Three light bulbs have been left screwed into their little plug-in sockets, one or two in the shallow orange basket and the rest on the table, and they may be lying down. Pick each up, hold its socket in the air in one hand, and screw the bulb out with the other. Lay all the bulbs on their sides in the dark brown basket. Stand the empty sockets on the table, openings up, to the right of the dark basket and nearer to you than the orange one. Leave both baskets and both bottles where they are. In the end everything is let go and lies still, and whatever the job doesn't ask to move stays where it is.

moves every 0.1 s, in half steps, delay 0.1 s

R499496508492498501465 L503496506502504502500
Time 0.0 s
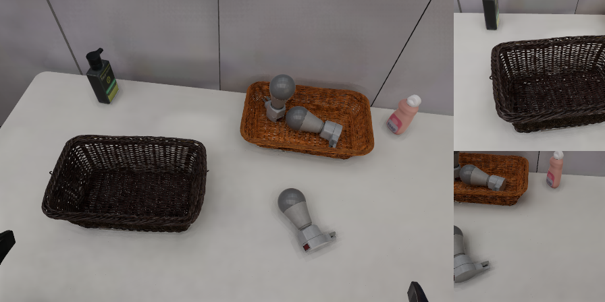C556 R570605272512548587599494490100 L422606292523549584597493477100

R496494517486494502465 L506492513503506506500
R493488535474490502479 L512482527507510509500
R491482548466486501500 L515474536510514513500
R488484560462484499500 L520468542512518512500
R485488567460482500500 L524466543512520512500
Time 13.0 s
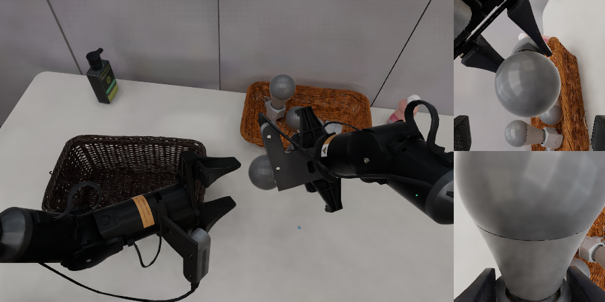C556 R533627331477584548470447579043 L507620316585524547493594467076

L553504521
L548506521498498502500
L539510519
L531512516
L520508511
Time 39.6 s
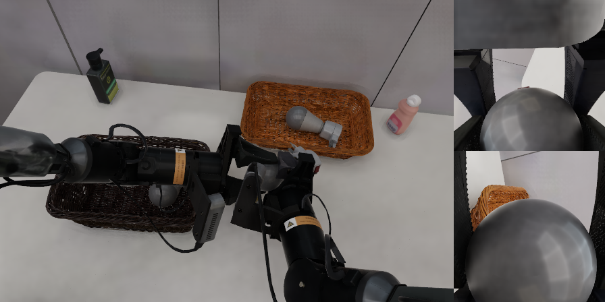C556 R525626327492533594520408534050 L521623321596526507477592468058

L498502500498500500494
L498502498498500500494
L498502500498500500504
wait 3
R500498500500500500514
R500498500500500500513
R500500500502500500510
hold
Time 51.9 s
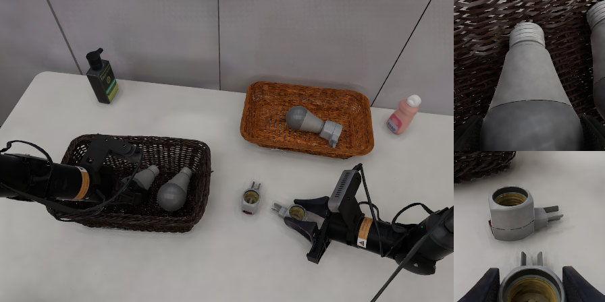C556 R535662323421539547551500586038 L455659333542584535586474456058

R503516493495500497500
R503514493495500497500
R501514494495500497500
R501514494495500497526 L500500500500500500514
R501514494495500497526 L500500500500500500509
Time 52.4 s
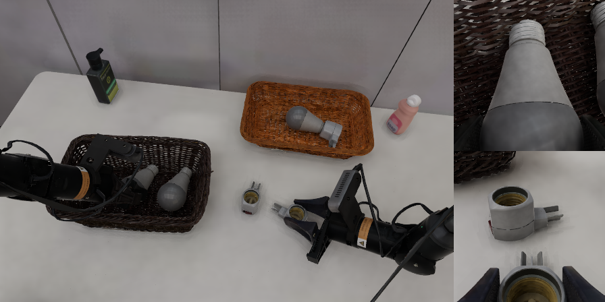C556 R535663322421540546551501586044 L455659333542584535587475457062

R500502498498502498515
R499486504
R499484504
R499486504
R499488504
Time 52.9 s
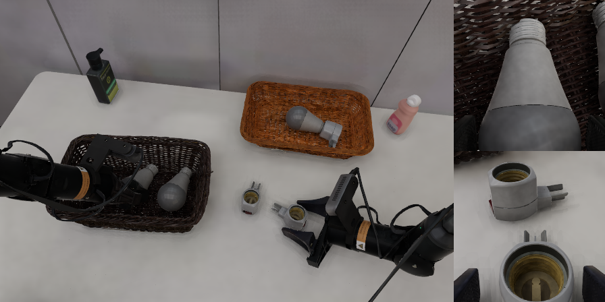C556 R536666322422544545551502586064 L454659333542584535587475457068

R498490502
R498492500
R498496500
hold
hold
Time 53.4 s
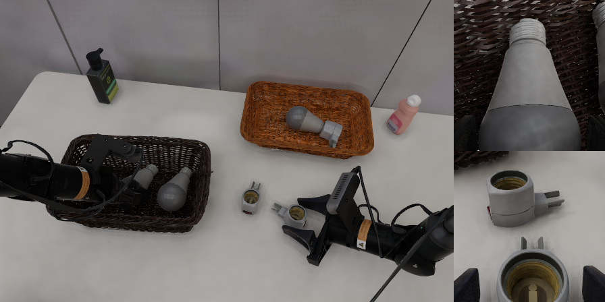C556 R536665322422543546552501586064 L454659333542584535587475457068

hold
R504478497 L502486502504500497500
R508456497502498498500 L504474501506502497500
R511442505504500483500 L505452509514504496500
R511442508503498467500 L506436513520508495500
R514464524506502457500 L507434519524512497500
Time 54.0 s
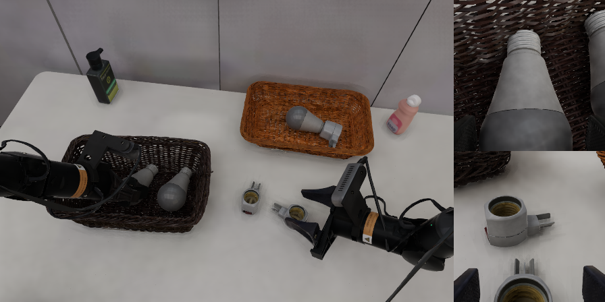C556 R537656324424543549552496585064 L455655334543582538586476455068

R511482535505506453500 L507440523524512499500
R516490556511512452500 L510446525525514503500
R523484577516518455500 L510452525527516504500
R529476591516522459500 L509458523525518506500
R530470593517522463500 L509464523525516506500
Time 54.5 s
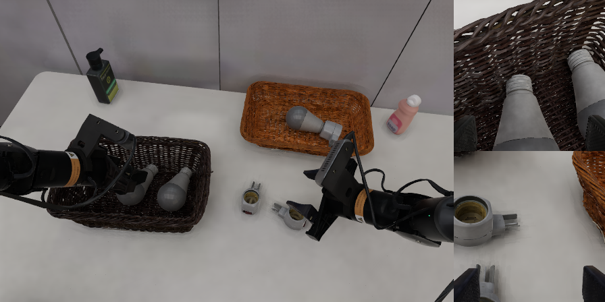C556 R538651332442560555552476582064 L456645339546576546582483445068

R525474575514518470500 L509470519519512503500
R523472574514520472500 L509472517519512503500
R524466579514522472500 L510472517519510503500
R523464577512522474500 L512472514519512505500
R520462580508524475500 L514472514519512505500
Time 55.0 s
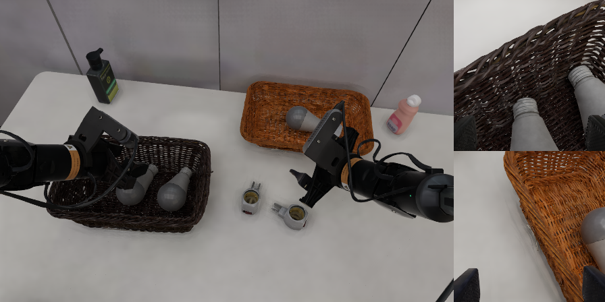C556 R541646347462564567556458572064 L457641342548572551578493437068

R516462583504524475500 L514472514519512505500
R513466579503524475500 L514474514517512506500
R509480579492524471500 L518472514519514505500
R504492582483522466500 L520470513521516505500
R502500558482516474500 L516476510517512504500
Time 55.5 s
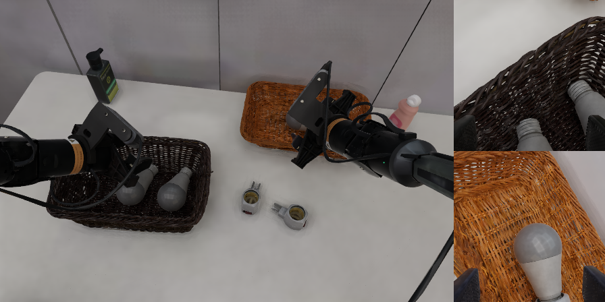C556 R543638364483566574557446561064 L460638344550568554572502431068

R506514542474508475500 L521474507517514504500
R509524537466506475500 L529472504519516503500
R519526534459502470500 L535468503523520503500
R525524521455500470500 L537468503525520503500
R537516503454498472500 L538466501525520503500
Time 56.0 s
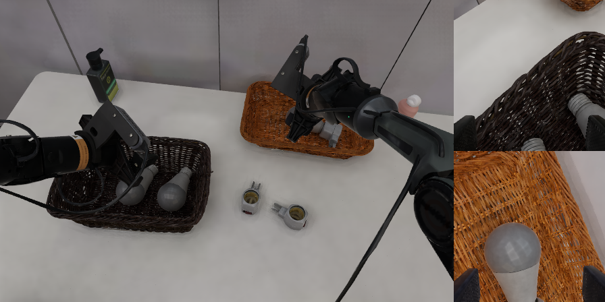C556 R544639374500580560552448568064 L464635345552564556565513425068

R545508491452496477500 L542466498525522503500
R548506481455496480500 L540470496522520501500
R547504477460498486500 L536472497520518499500
R541506476464500489500 L532476495516516500500
R530506482475500492500 L524482497510512499500
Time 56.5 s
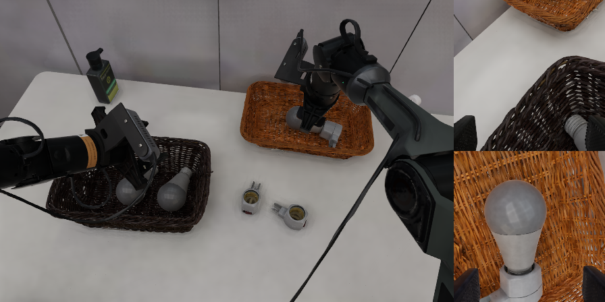C556 R551640373510592537543463582064 L470631345558558558554525420068

R520512485481500495500 L520484497508508499500
R517516490485500496500 L516486498508508499500
R515518492485500496500 L516488498508508499500
R515518492487500496500 L516488498508508499500
R517518491487500496500 L518488495506506497500
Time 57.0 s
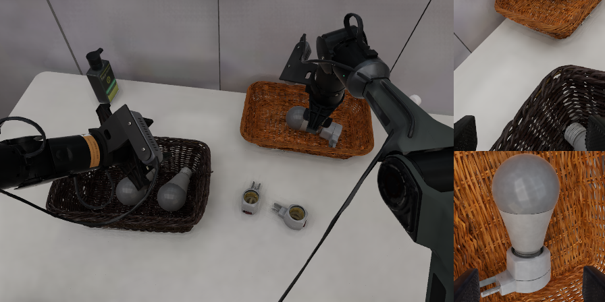C556 R554642372513595527542470586064 L472630345560556557551529419068

R515516494488500498500 L516488496506506497500
R513510494490500497500 L514490498504504497500
R509504495494500499500 L510492499
R507502495 L510492499
R507500495 L508492499
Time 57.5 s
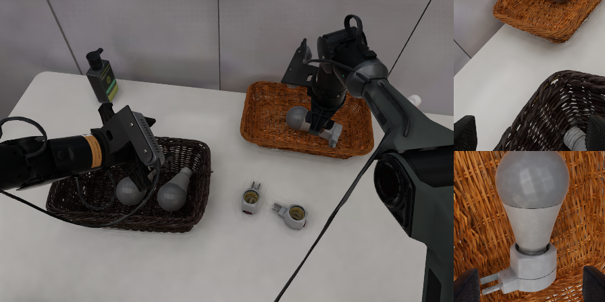C556 R555644371514596523542473587064 L473629345560555557549531419068

R507500495 L508492499
R505500495 L508494499
R504500497 L506496499
L504496499
hold
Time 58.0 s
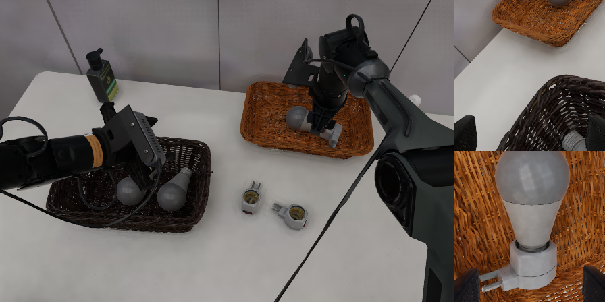C556 R556644371514596522541474587064 L474628344562554557549531418068

hold
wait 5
R505516503498502498500
R509532509
R514550510495502497500
R516554512493502497500
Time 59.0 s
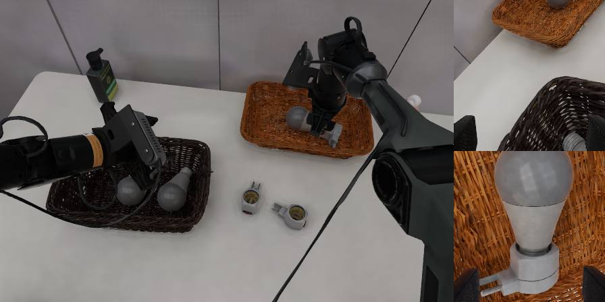C556 R556648371514597520542475587064 L474628344562554557549531418068

R516548514
R514538514499500496500
R512522510
R508516515
R508514515504500497500
